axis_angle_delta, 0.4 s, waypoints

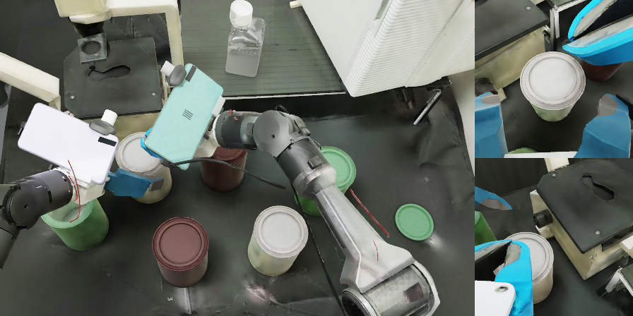R 452 47 210, 40 68 -62, 86 -51 -2, 0. L 422 101 172, 55 -41 -73, -59 -80 1, 94. Camera 21 -6 923, 46 -13 -88, -15 -99 7

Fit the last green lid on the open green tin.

right position: -1.4 -5.9 -0.2; rotation: -0.05 -0.08 -1.00 6.9; gripper: 4.1
left position: -1.3 2.0 1.8; rotation: -0.02 -0.39 0.92 2.7
